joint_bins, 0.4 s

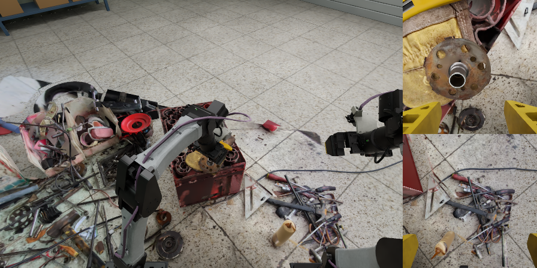R joints -13 78 98 -82 -7 -12, 282 -355 489, 48 1 -88, 1 -100 0, 94. L joints -36 115 115 -76 2 4, 349 53 367, 18 -17 -97, -64 -77 2, 54. Camera -128 74 1007, 67 2 -74, 1 -100 -2

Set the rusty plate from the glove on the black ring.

128 128 128 128 128 128 255 130 129 121 137 128 131 147
